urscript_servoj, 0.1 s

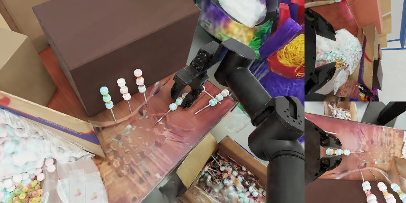R joints -61 -43 56 -43 6 -31 86, 508 -345 24, -11 33 -94, 91 40 3, 26. L joints 26 27 75 -153 8 76 -88, 263 434 265, 75 -32 -58, -40 -92 0, 82. Camera 142 -48 853, 43 -21 -88, -36 -93 4
servoj([-1.0624, -0.7524, 0.9730, -0.7562, 0.1091, -0.5431, 1.5056]) # right
rq_move(176) # right
servoj([0.4488, 0.4646, 1.3079, -2.6664, 0.1349, 1.3197, -1.5384]) # left
rq_move(0) # left

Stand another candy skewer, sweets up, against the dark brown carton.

servoj([-1.0417, -0.8376, 0.9741, -0.9857, 0.1737, -0.5211, 1.4503]) # right
rq_move(181) # right
